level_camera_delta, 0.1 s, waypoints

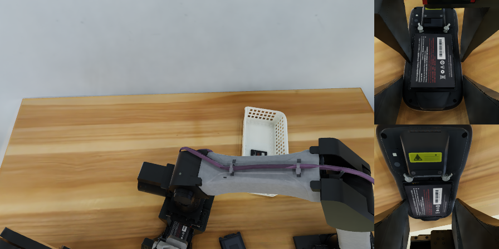R 18 693 134, 2 100 -4, 95 -4 -32, 61. L 3 707 99, 32 30 90, 94 -1 -33, 72. Camera 725, 4 85 53, 100 -4 0

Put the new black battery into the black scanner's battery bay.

R500498500501501501502 L494503503500498501459
